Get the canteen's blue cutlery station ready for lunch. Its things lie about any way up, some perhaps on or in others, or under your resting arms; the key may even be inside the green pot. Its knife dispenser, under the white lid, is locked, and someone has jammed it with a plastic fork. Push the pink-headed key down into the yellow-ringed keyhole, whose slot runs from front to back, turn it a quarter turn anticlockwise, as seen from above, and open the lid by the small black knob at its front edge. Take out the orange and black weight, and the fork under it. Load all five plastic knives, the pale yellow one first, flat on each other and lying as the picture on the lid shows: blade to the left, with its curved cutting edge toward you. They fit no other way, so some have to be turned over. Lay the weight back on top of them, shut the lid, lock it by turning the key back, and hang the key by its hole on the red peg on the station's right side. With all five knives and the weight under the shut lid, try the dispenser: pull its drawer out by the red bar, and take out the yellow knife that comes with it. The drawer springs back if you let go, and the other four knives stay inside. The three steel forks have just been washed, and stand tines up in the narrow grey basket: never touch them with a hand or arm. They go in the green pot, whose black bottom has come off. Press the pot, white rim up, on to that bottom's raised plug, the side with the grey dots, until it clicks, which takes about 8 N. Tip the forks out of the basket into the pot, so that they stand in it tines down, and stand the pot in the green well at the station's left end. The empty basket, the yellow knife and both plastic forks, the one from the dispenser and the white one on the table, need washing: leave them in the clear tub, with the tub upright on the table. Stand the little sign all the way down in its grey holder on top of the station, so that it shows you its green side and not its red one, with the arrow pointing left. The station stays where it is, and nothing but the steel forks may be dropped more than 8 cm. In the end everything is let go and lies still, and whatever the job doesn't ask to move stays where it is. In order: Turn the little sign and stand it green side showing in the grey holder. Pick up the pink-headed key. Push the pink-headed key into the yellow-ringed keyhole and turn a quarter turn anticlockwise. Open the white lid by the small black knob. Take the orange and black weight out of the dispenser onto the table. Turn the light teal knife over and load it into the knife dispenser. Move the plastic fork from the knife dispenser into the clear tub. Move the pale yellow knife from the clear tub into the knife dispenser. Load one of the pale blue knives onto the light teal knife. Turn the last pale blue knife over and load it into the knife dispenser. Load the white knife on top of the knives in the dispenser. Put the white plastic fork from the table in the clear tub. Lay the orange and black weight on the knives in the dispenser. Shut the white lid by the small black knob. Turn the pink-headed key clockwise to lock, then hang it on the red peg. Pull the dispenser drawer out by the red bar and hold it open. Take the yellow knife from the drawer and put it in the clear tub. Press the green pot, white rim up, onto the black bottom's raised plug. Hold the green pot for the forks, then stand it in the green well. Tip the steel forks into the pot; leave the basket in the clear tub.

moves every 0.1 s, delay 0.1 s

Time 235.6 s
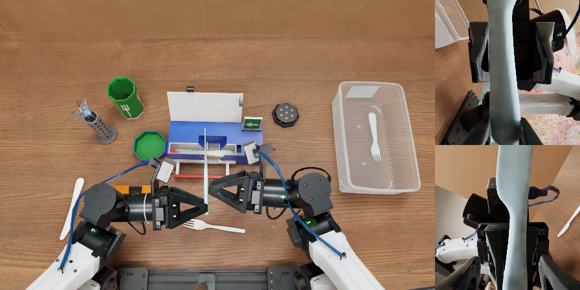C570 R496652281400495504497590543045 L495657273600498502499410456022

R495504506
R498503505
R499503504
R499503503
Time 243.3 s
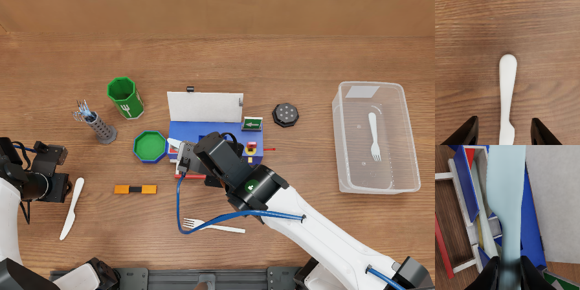C570 R496676309476577559521445581016 L399697291501598522599501489040

R511516510510500482500 L504527483492500497500
R511516512513500480500 L504516485494499498500
R510518513515499476500 L503513488495499498500
R513520512515499474500 L503513488495499498500
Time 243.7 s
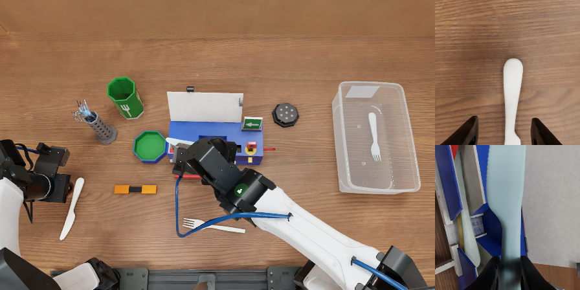C570 R495678312485571569512432573016 L398701291502598521599501488040

R514519512515500474500 L503513488495499498500
R515519511514501475500 L502510490496499498500
R514516507509501480500 L501506493
R513516504505502485500 L500503496
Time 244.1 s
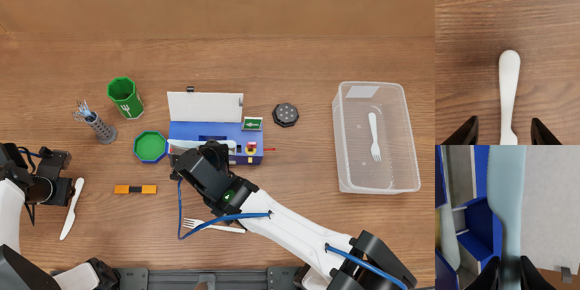C570 R496682315496561579496421561016 L399704289503598518599499489040

R509514502503502490500 L501502498
R506516501502501493500 L501501499
R506518500501501494500 L501500500
R506518499500501494500
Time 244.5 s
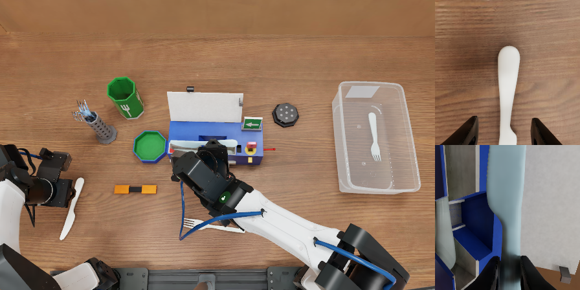C570 R496685317500558582491419558016 L399704288503598517599498489040

R505518499500501494500
R505515499500501495500
R506513499500502496500
R507510499500502496500
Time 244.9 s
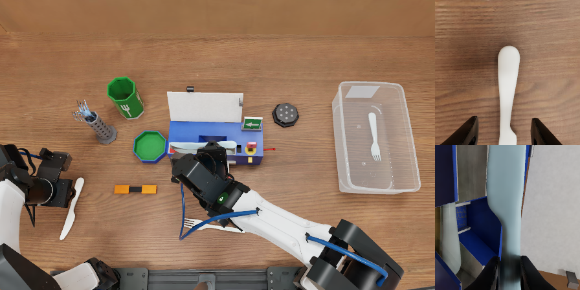C570 R496687317500558582490419557016 L399704288504598517599498489040

R506509499500501496500
R506509499500501496500
R506509499500501496500
R506508500499501497500
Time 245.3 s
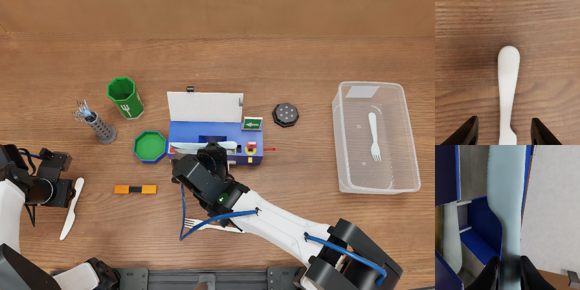C570 R496688316501558582489419557016 L399704288504598517599498489040

R504504500
R502501501
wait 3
R500506501
R498512501501501500500
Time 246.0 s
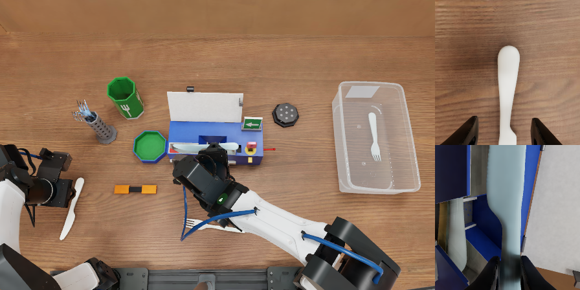C570 R497689316503558582488419558016 L399704288504598517599498489040

R496516500
R496517500
R494515500
R492514500
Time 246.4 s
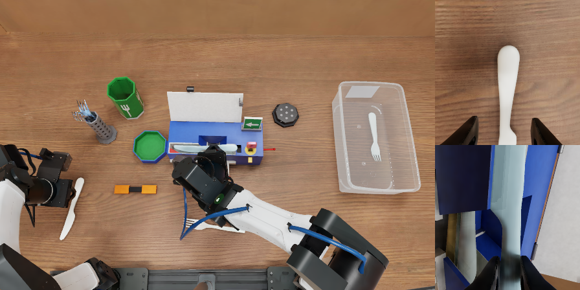C570 R497694317504557582487419557016 L399704288504598517599498489040

R494514499
R496513498
R497509498
R497505498499501502500
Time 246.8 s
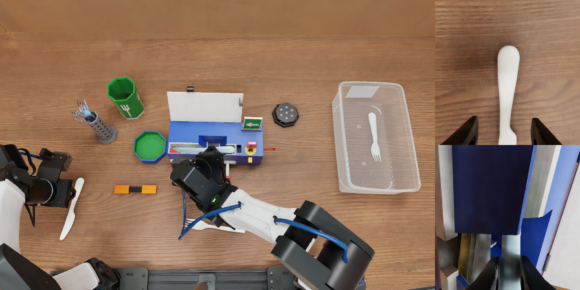C570 R495699317504557582487419557016 L399704288504598517599498489040

R497502499498501503500
R497501499491501504500
R497502500485501505500
R494501501480501508500
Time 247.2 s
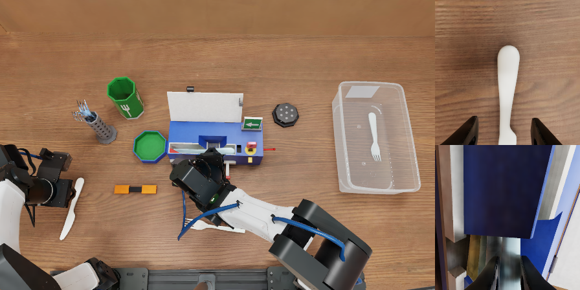C570 R495701317506561579487422561016 L399704288504598517599498489040

R494502501477501510500
R494502501476502511500
R494503501475503510500
R494504501475503510500
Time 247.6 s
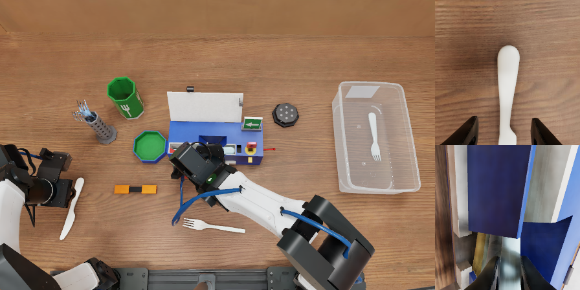C570 R495701317504578562490438578016 L399704288504598517599498489040

R494504500475503510500
R495504500475503510500
R495503500474503510500
R495503500474504510500
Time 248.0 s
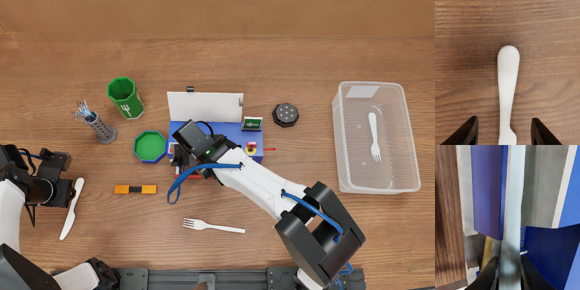C570 R495702318502592540495461592016 L399704288504598517599498489040

R495503500474503509500
R495502500475503509500
R495501500475503509500
R495501500483502507500
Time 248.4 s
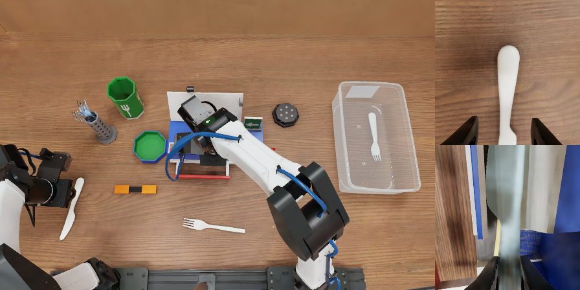C570 R495702318498599512500488599016 L399704288504598517599498489040

R495500501491501506500
R496499501496500504500
R496499501497500503500
R496499501498500503500
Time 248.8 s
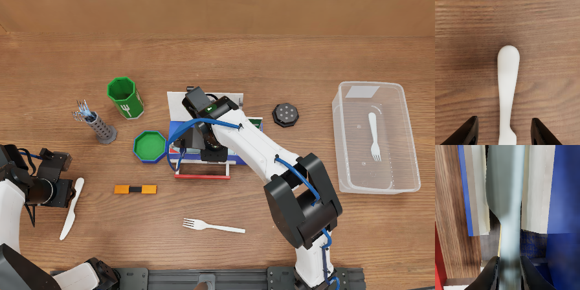C570 R495703318495600503502497600016 L399704288504598517599498489040

R496499502498500503500
R497499501
R497499501
R497499500
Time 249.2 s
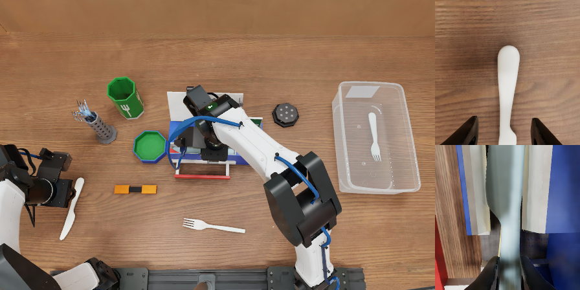C570 R495703318494600501502499600016 L399704288504598517599498489040

R497499500
R498499500
hold
hold
